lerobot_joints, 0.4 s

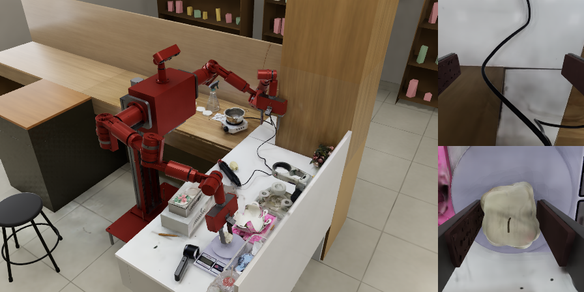R joints -2 79 -11 -26 97 74 15, 611 -348 73, 18 0 -98, 0 -100 0, 47. L joints -141 -65 122 -111 -62 133 33, 401 409 166, 0 -2 -100, -100 -3 0, 94. Camera 1216 -1296 1299, -46 68 -56, 83 56 0
{"right_j1.pos": -2.1, "right_j2.pos": 79.3, "right_j3.pos": -11.3, "right_j4.pos": -25.5, "right_j5.pos": 97.3, "right_j6.pos": 73.6, "right_j7.pos": 15.0, "right_grip.pos": 50, "left_j1.pos": -140.6, "left_j2.pos": -64.7, "left_j3.pos": 121.7, "left_j4.pos": -111.3, "left_j5.pos": -61.9, "left_j6.pos": 132.8, "left_j7.pos": 32.6, "left_grip.pos": 100}

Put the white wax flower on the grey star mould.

{"right_j1.pos": 1.0, "right_j2.pos": 76.4, "right_j3.pos": -12.1, "right_j4.pos": -32.0, "right_j5.pos": 97.7, "right_j6.pos": 75.0, "right_j7.pos": 18.4, "right_grip.pos": 36, "left_j1.pos": -140.6, "left_j2.pos": -64.7, "left_j3.pos": 121.7, "left_j4.pos": -111.3, "left_j5.pos": -61.9, "left_j6.pos": 132.8, "left_j7.pos": 32.6, "left_grip.pos": 100}
